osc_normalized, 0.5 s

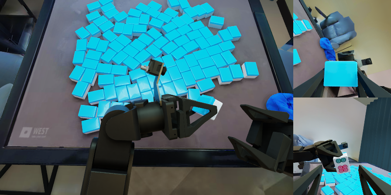R 483 -68 188, 37 83 41, 88 -46 14, 64. L 516 -2 183, 18 -98 -8, -46 -16 87, 50. Camera 418 111 485, 37 0 -93, -1 -100 -1

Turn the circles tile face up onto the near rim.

[0.058, 0.176, 0.076, 0.080, -0.226, 0.309, -0.31, -0.045, 0.002, 0.087, -0.400, 0.295, 0.165, 0.21]
